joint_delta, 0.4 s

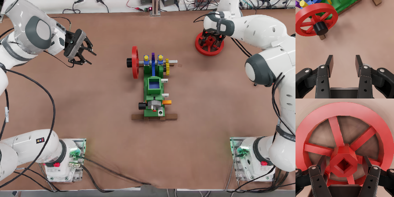R joints 28 49 -20 -84 19 129 27, 698 -369 37, -1 0 -100, -40 -92 1, 67. L joints 16 -21 -28 -139 -41 118 131, 423 320 300, -1 -42 -91, -86 47 -21, 43. Camera -47 30 1042, 33 2 -94, -1 -100 -3

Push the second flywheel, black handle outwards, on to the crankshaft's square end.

R497501503501503501499457 L500500500500500500500499
